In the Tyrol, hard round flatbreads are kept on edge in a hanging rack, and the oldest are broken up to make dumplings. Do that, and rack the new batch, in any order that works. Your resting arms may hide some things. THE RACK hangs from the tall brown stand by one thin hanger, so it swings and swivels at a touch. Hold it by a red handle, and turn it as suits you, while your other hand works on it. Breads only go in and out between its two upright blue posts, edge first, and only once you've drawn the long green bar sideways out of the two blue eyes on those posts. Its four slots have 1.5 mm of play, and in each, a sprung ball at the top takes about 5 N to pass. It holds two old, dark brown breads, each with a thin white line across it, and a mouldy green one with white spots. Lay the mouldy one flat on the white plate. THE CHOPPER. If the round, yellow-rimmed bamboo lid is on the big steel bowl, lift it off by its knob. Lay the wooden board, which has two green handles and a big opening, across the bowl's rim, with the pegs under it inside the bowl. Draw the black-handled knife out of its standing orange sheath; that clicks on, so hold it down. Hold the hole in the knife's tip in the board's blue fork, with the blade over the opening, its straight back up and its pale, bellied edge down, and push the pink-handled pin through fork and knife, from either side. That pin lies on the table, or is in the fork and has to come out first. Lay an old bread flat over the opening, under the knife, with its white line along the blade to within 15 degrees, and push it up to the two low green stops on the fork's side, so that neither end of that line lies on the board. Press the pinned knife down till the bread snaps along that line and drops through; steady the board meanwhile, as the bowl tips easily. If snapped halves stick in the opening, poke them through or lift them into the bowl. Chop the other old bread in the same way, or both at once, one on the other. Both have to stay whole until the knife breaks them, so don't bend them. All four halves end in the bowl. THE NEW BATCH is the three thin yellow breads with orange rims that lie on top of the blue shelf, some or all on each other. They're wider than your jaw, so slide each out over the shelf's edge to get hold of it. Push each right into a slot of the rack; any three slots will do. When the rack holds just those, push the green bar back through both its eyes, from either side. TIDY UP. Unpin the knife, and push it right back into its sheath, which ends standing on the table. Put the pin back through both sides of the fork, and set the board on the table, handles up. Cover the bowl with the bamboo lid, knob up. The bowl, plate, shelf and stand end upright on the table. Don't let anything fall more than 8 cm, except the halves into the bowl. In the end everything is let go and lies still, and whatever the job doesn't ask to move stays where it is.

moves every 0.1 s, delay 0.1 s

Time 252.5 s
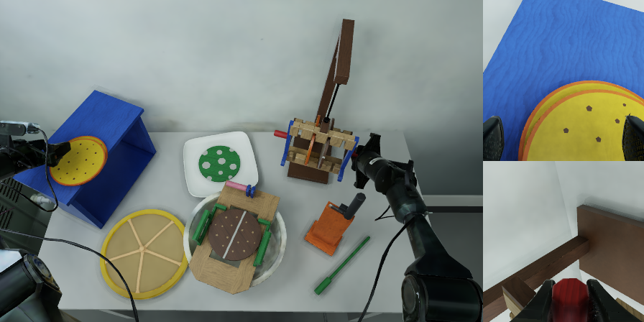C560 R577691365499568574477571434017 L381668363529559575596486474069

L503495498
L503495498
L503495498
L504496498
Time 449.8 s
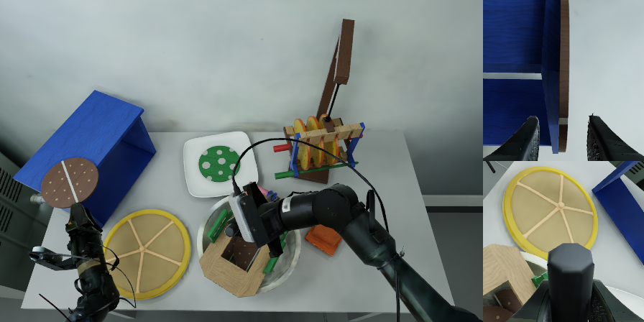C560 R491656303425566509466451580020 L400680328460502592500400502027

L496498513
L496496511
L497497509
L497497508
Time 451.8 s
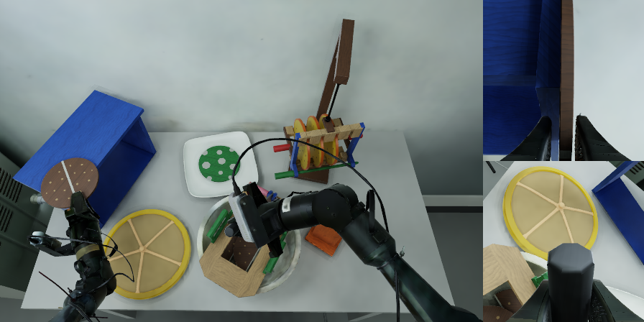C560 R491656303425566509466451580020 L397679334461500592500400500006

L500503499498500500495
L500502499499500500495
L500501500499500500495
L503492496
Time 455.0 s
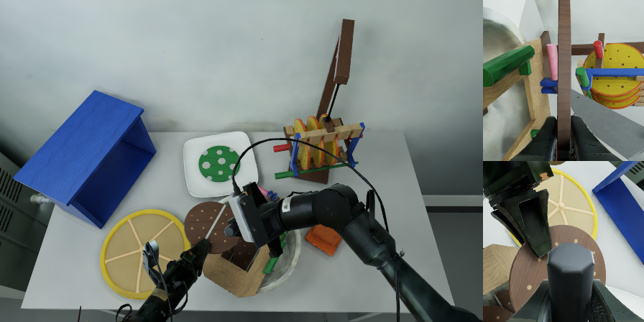C560 R491656303425566509466451580020 L479687302552530580525405519006

L527505490495503498495
L521507492495501498495
L517507494495500497495
L514507496496499497495
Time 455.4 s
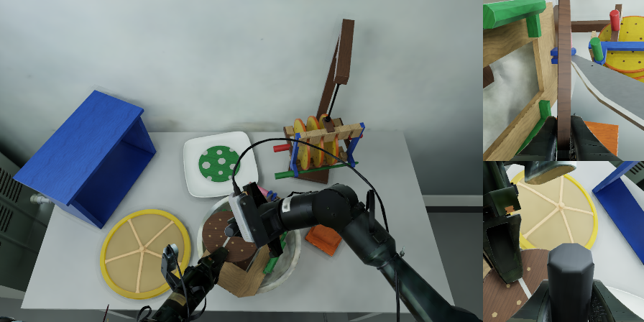C560 R491656303425566509466451580020 L487691299554535577525406525006

L511505497496499498495
L510503497497499498495
L509502497498500498495
L509503497498500498495
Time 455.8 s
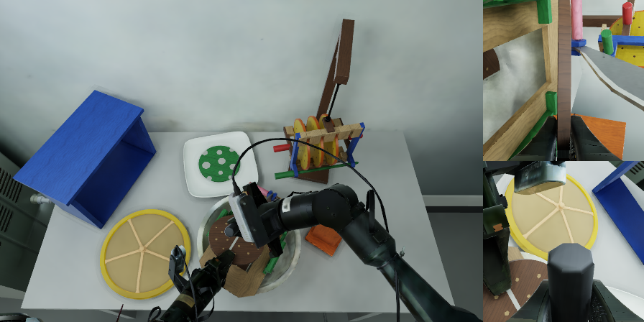C560 R491656303425566509466451580020 L490693298554537576524407528006

L508503497497500498495
L508502497
L507501497
L505501497
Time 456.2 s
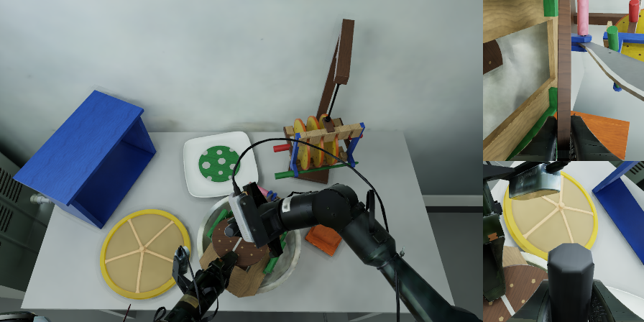C560 R491656303425566509466451580020 L492694298554538575523408530006

L503500498
L503499498
L503499498
L502499498
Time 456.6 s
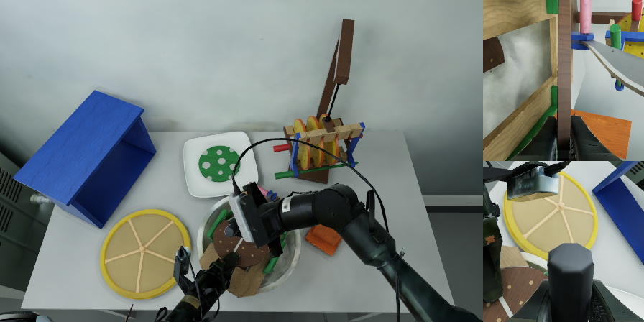C560 R491656303425566509466451580020 L492694297554539575523408531006

L502498499
hold
hold
hold
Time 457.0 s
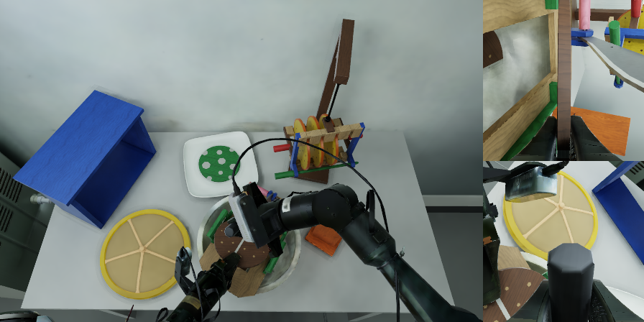C560 R491656303425566509466451580020 L493694297555538574523408531006

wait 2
L502503504
L505506508
L507508511
L507507511500501500495
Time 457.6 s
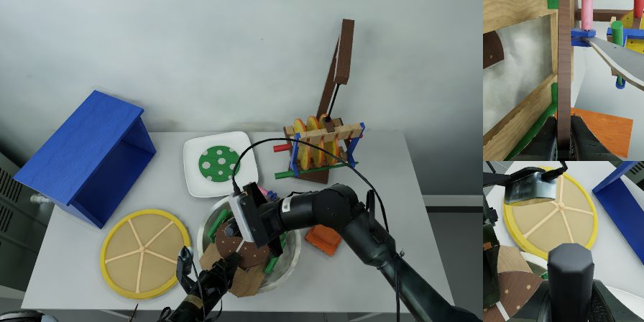C560 R491656303425566509466451580020 L494696299554538575523408531006

L506506508
L505506506
L505507505
L504506504
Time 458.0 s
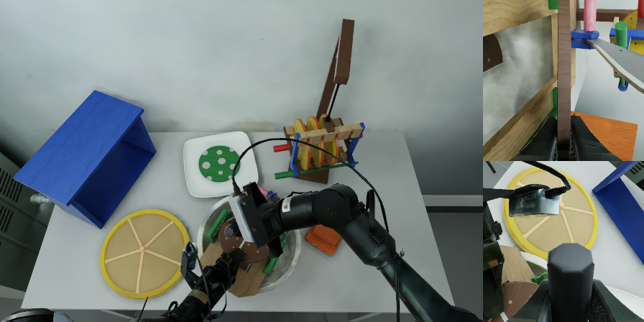C560 R491656303425566509466451580020 L496698301555539574523408531006

L503506505
L503506505
L502505505
L501502504
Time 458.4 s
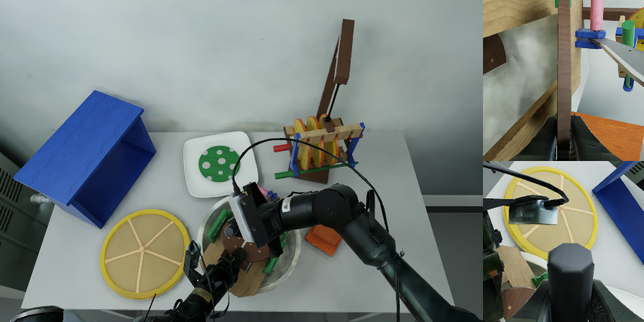C560 R491656303425566509466451580020 L497700301555539574524408531006

L500500503
L500499503
L500500502
L500500502
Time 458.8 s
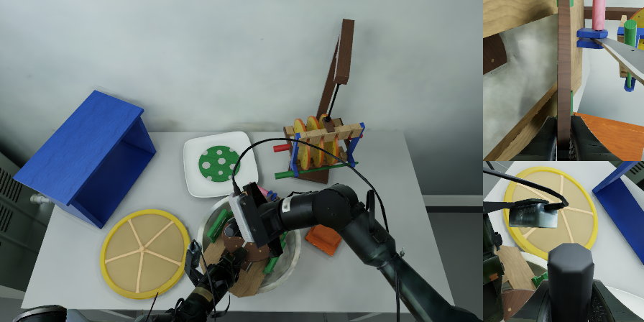C560 R491656303425566509466451580020 L497700302555539574523408531006

hold
hold
hold
hold
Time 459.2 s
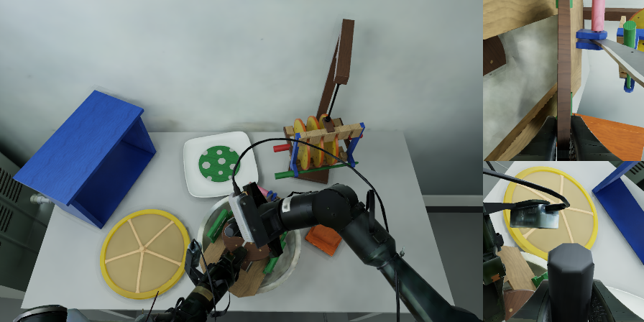C560 R491656303425566509466451580020 L497700302555539574523408531006

L500500500501501500540
L500500500501501500540
L499500500500500500540
L498501500500500500540
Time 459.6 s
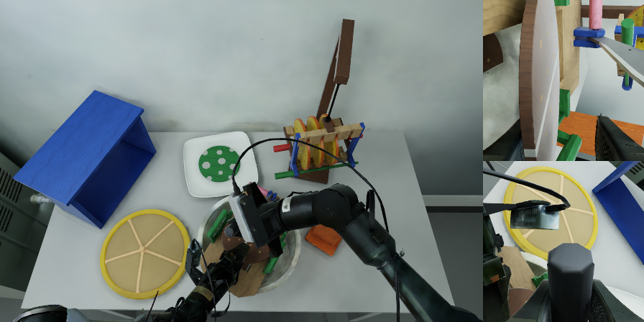C560 R491656303425566509466451580020 L498700302556538574523408530050

L498501500500500500529
L498501500500499500513
L498501500
L499501500
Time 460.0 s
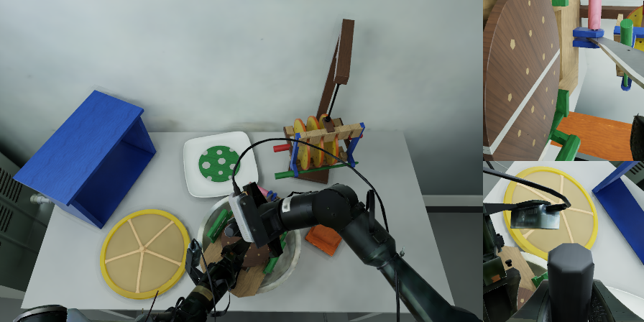C560 R491656303425566509466451580020 L497699303556538574522407530079

L498502500
L499502500
L494502492
L490501485
L486499480
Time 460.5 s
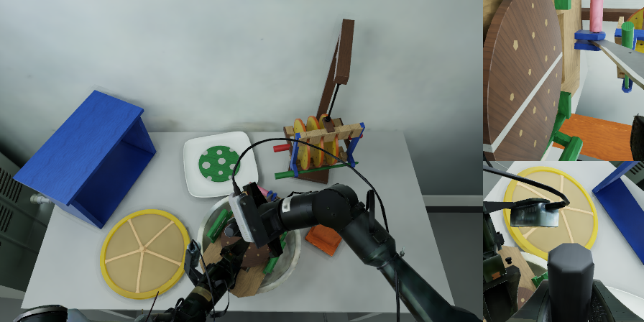C560 R491656303425566509466451580020 L496701301555539574524408531079

L486495479
L489496484498501501500
L492497490495501503500
L497499496490501506500
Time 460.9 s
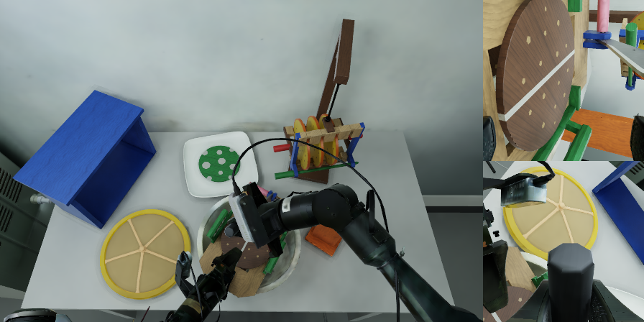C560 R491656303425566509466451580020 L491700296553540575524408532079

L502502499486502508500
L506501501485502509500
L507500502485503508500
L506501501489503505500
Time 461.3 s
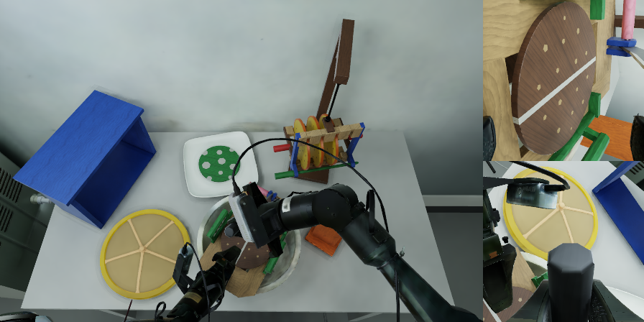C560 R491656303425566509466451580020 L490702297547557568535418545079

L506501500492503503500
L506500498495502500500
L505499497497502499500
L508499502498502499500
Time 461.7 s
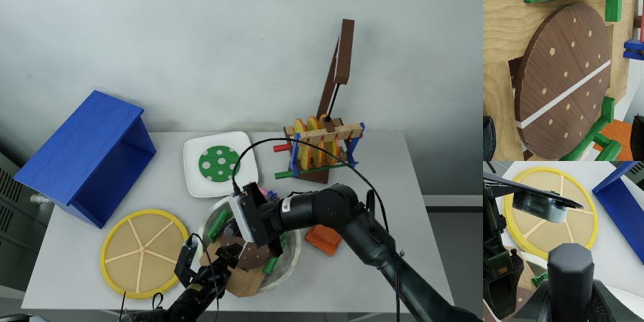C560 R491656303425566509466451580020 L491702298545562564537421549079

L511499506499502499500
L514499510499503499500
L515499511499503499500
L515499511499503499500
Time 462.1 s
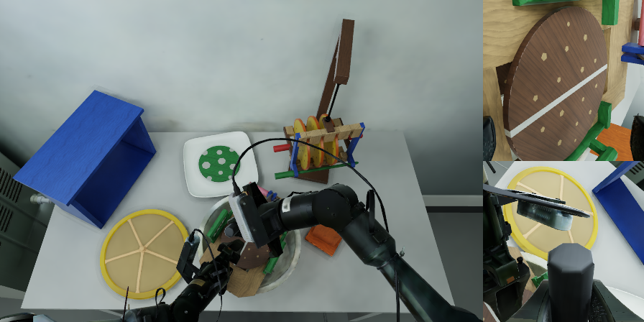C560 R491656303425566509466451580020 L492702301545562564537422550079

L515499511499503498500
L512499507499503499500
L510499503499503498500
L506496495499502498500
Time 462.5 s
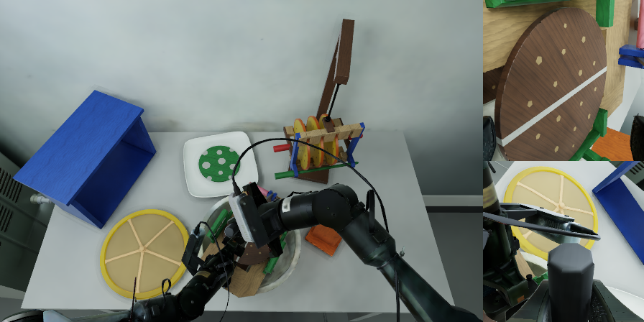C560 R491656303425566509466451580020 L494703304545563564538422550079

L503494491
L501494491
L499488488501502498500
L497483485502503497500
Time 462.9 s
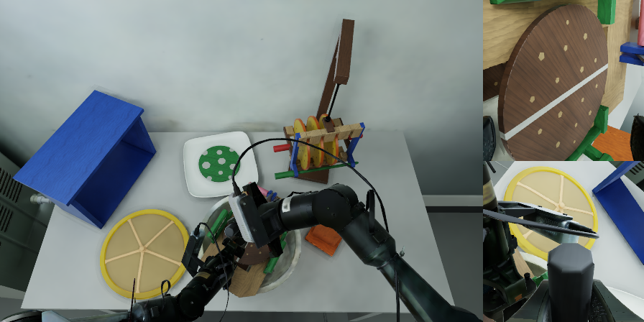C560 R491656303425566509466451580020 L494702303545563563537422550079

L498485488502502498500
L500490493
L501494496
L502494497
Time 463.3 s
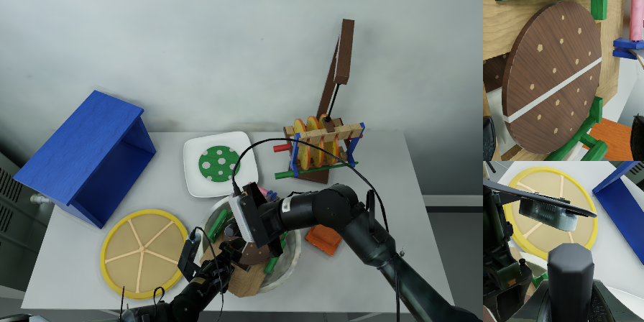C560 R491656303425566509466451580020 L493700301546562564537421549079

L503494497500502498500
L503494497500502498500
L503496497
L503498497
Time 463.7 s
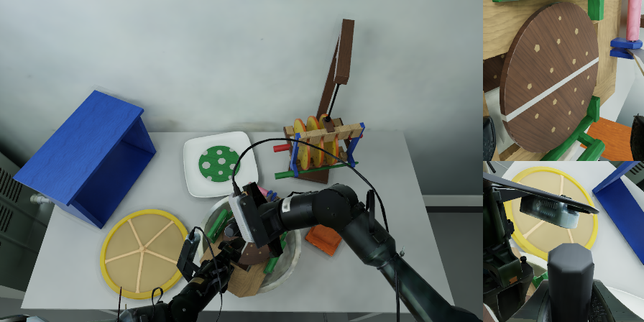C560 R491656303425566509466451580020 L493698300547561564536421549079

L503499498
L502499498
L502499499
hold
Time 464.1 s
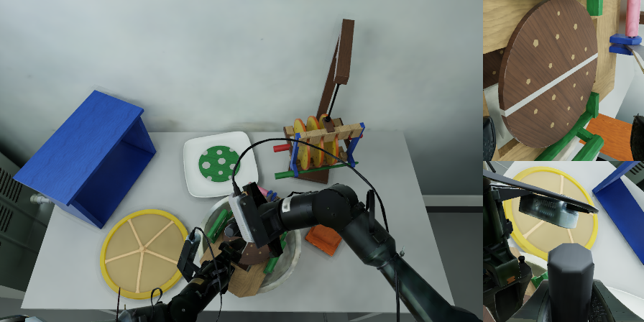C560 R491656303425566509466451580020 L493698300548561564537421549079

hold
hold
L496499507500500496460
L492497514501500493460
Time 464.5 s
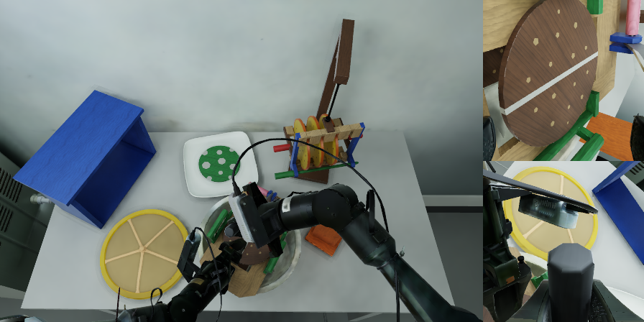C560 R491656303425566509466451580020 L493698300548560563536420548065

L487496524499499489462
L485495529497499488482
R498506496503500499490 L490493535492501490494
R495511492506500498490 L496491537487503493500
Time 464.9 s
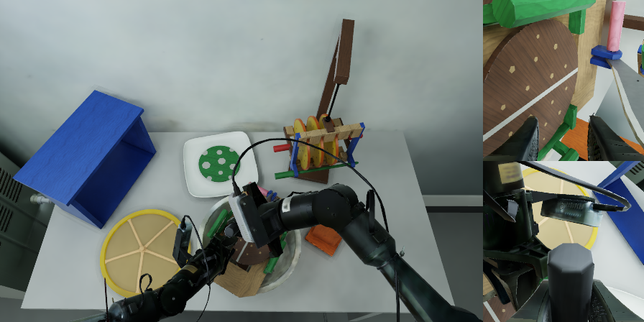C560 R491657303426566510467451580020 L490696309556556562525418552027

R496511493505500498490 L499493527488503497500
R496513492506501497490 L504497528486505500500
R495515491507501496490 L507500532483506501500
R496512492506501496490 L507501527486506501500
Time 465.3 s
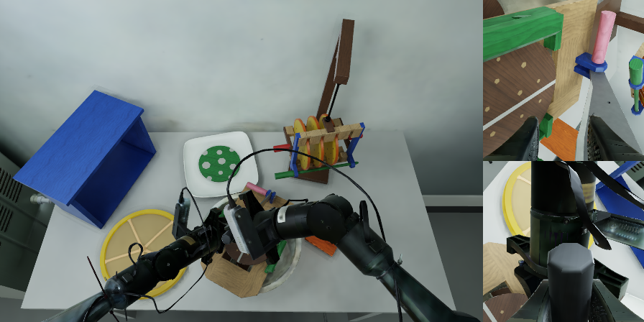C560 R489661300428568514464446576020 L492692319560562550525426562027

R496513492506501496490 L508502529485506502500
R496515491507502496490 L509504533483506505500
R497512493506502497490 L507505527485504504500
R497513493506502497490 L506508527485503506500
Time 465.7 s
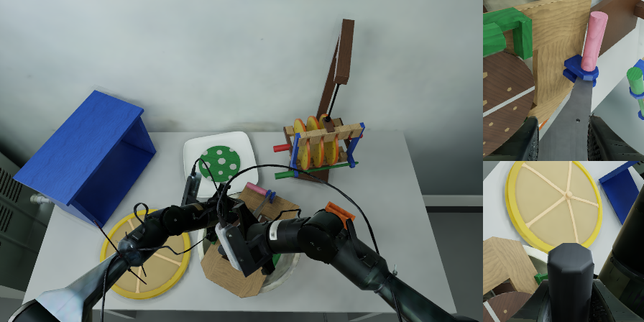C560 R487665297431570519461442572020 L496690329562571534533437571027

R496515492507502497490 L508510530483504508500
R495519491508502496490 L511512535482505509500
R495520491509501495490 L511516535482504510500
R495520492509501495490 L511520530484503510500
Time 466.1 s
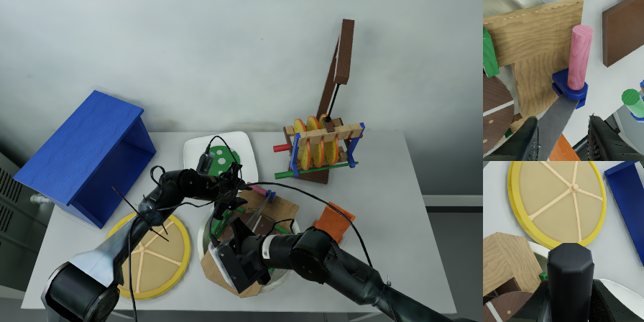C560 R485671294435572525458439567020 L502692339557580518542453577027

R495520492509502496490 L510522526486502509500
R496521493509502496490 L504517516491500506500
R496521494509502496490 L500512508495499504500
R496519495509502496490 L498507504497499502500
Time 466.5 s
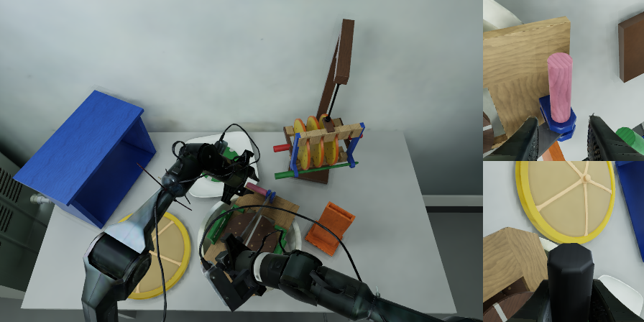C560 R484678290439573532454435560020 L505697345551586507548465580027

R496517497508502497490 L498504504
R496515498507501498490 L497505503
R497509500505501499490 L497505502
R497507500504500499490 L497505502
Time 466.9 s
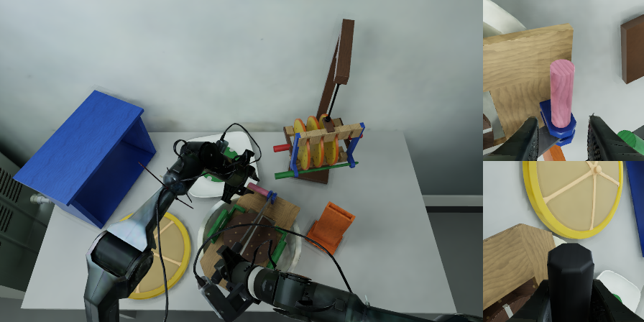C560 R483683288443573538451433556020 L505697345551586506549465580027

R497507500504500499490 L497503502
R498508500504500499490 L498502502
R498509500504500499490 L499501501
R498509500504500498490
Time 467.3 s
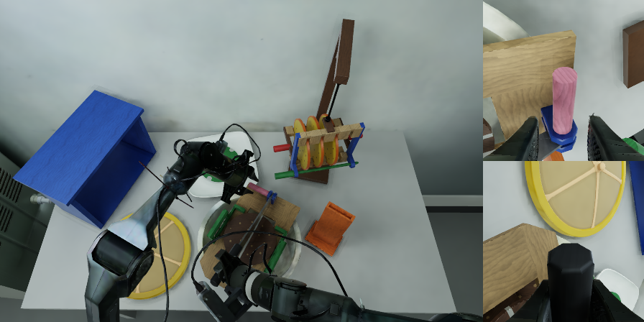C560 R483686288444573540450432554020 L504698346550586506548466581027

R498507500504500499490
R498505501
R499503501
hold
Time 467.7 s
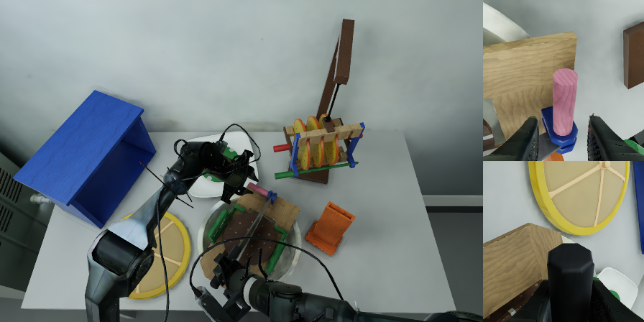C560 R482687287445572542449431552020 L504698346550586506548466581027

hold
hold
hold
hold
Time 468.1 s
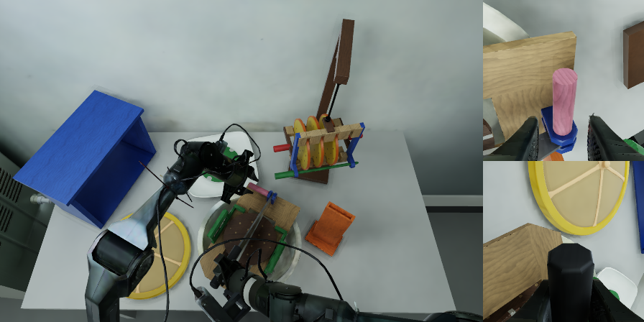C560 R482687287445572542450431552020 L505698346550586506548466581027

hold
hold
hold
R499501500 L503505501
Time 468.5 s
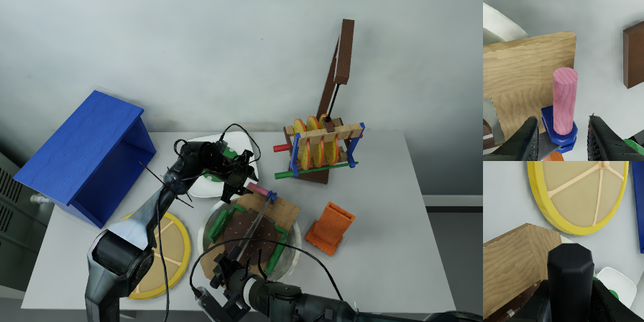C560 R482688288445572543450431552020 L505698346550586506548466581027

R499503500501500499490 L506511502
R499504499502500498490 L509516502
R500505499503500498490 L511518504
R501506500503501498490 L512517503
R501506500503501498490 L513517501
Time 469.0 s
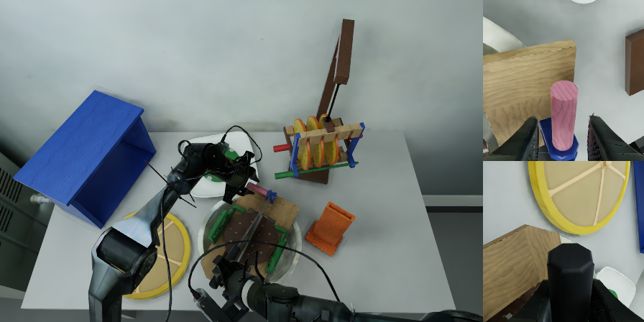C560 R482689287446572544449430550020 L506703347550587506548467582027

R501506500503501498490 L512515501
R501506500503501498490 L511514500
R501506500503501498490 L510512500500499499500
R501505500503501498490 L509510500
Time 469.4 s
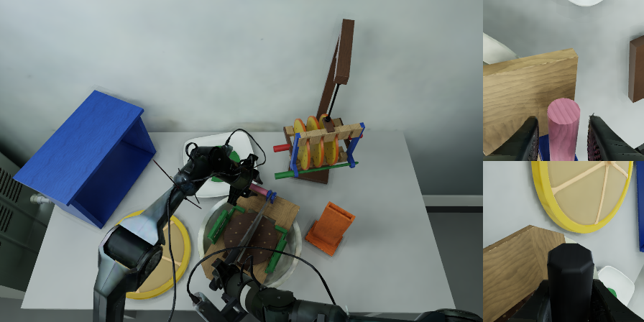C560 R481692287447571547448430548020 L508707348549587507547467582027

R501505500503501498490 L508508499
R501506500503501498490 L507507498
R503507500502501497490 L505506498
R504509500501501497490 L504506497
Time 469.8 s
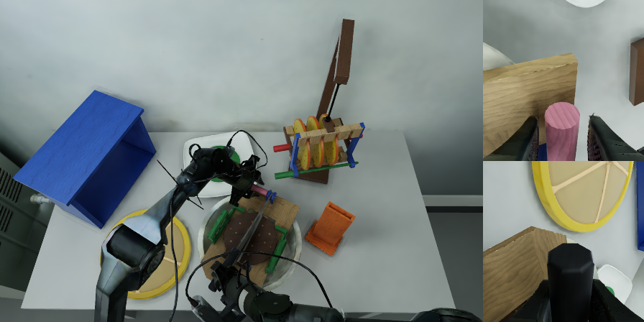C560 R481693287448570549448429546020 L509708348549587507547467582027

R507512500500502495490 L503508496499500501500
R509516500499502494490 L502510496
R511520500498503493490 L501512495498501502500
R514524500498503491490 L500513495498501502500
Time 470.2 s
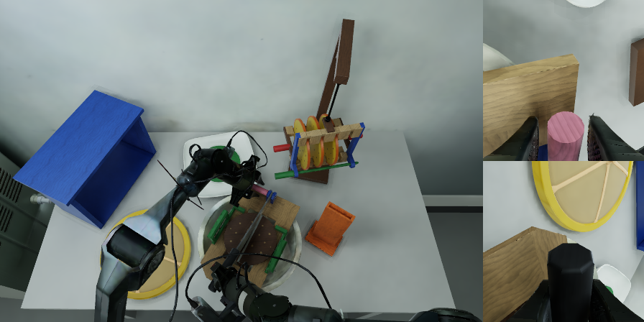C560 R481693287448570549447428546020 L509708348550587507547467582027

R514527500499503491490 L500513495498501502500
R514529499499503490490 L500513495498501502500
R511529499501503491490 L501510495
R509529498503502492490 L503506496499501501500
R506527498505502493490 L503505497500500500500
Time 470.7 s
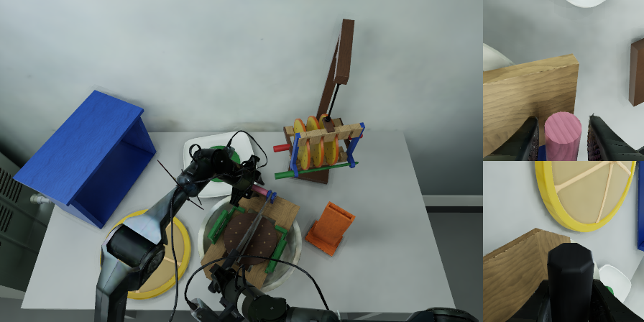C560 R481696286450570550445429544020 L509708348549587507547467582027

R504522501506502495490 L504504497
R501515502506503498490 L504503497
R500512503506503499490 L505503497
R500510502506503499490 L504503498
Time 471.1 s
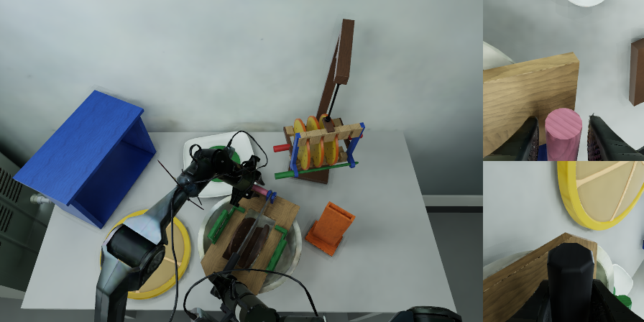C560 R481703286453569555441429538020 L509708348549587507547467582027

R500509502505502498490 L504503498
R501505502503502499490 L504503498
R501502502 L504503498
R501494502499501501490 L504503498500501499500
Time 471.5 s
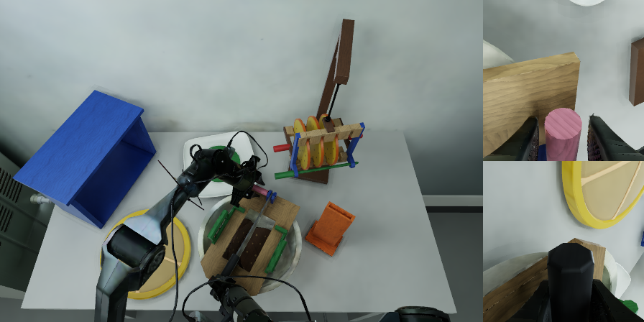C560 R480705286454567558440428536020 L509708348549587507547467582027

R501488501497501502490 L503502499
R502479501494500504490 L501500499
R501472502492501506490 L500498498
R499474503493501506490 L499498499
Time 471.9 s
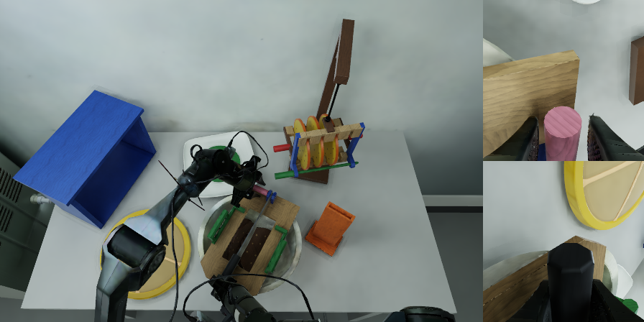C560 R481701286452570554441430539020 L510708348550587507547467582027

R500476503494501506490 L498496498
R501478503494502505490 L498495498
R500477503494502505490 L497495498
R500479504495502505490 L497494498
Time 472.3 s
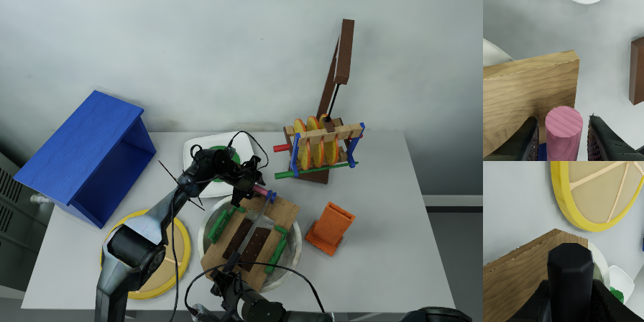C560 R481697286451571550443430543020 L510708348550587507547467582027

R501481503495501505490 L497493498
R501482503496501504490 L496493498
R501483503496501504490 L496492498
R500483504496502504490 L496491498
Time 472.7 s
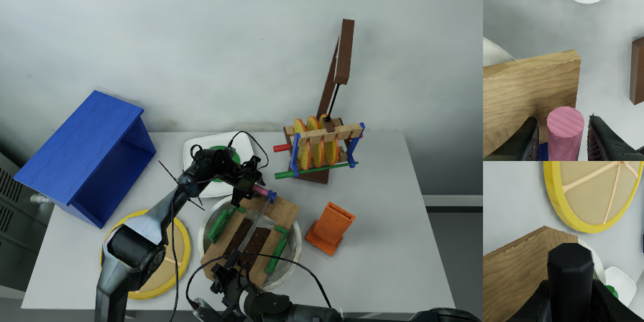C560 R482694286449572546445431546020 L510708348550587507547467582027

R500484503496502504490 L496491497
R500487503497502504490 L496492498
R500489502499501503490 L496492498
R500491502499501503490 L497491498
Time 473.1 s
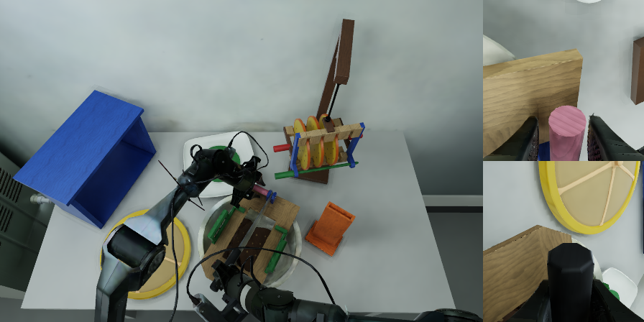C560 R482692287448573545446431548020 L510708347549587506547467582027

R500492502499502502490 L497492498
R500492502 L497493499
R500492502 L498495500
R500493502 L498498500
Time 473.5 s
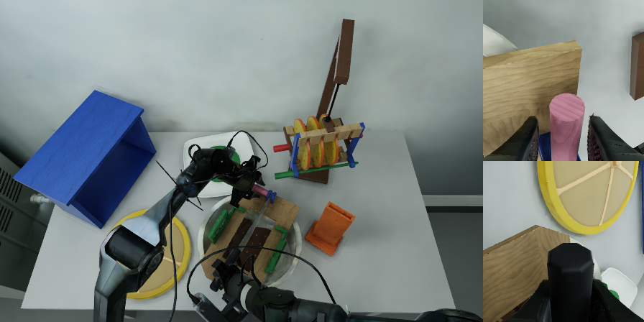C560 R481691287447572545447431549020 L509706347550586506547467582027

R501495501
R501497501
R501498501
hold
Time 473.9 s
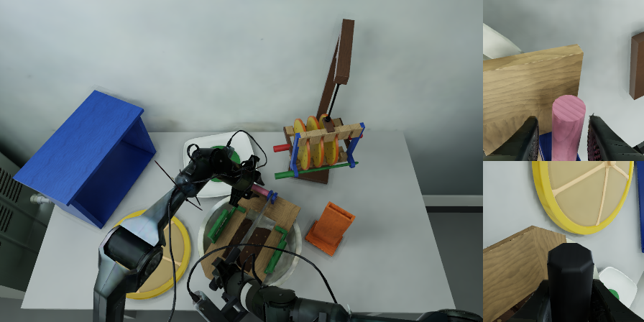C560 R481690287447572545448431550020 L509706347550586506547467582027

hold
hold
hold
hold
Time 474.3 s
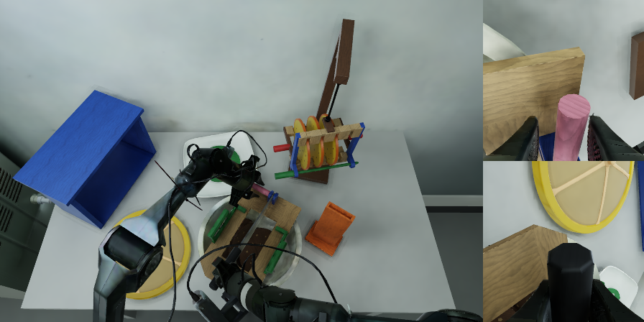C560 R482690287447572545448431551020 L509706347550586506547467582027

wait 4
L501500501
L503500501501502500500
L502500501
L502500501
L502500501
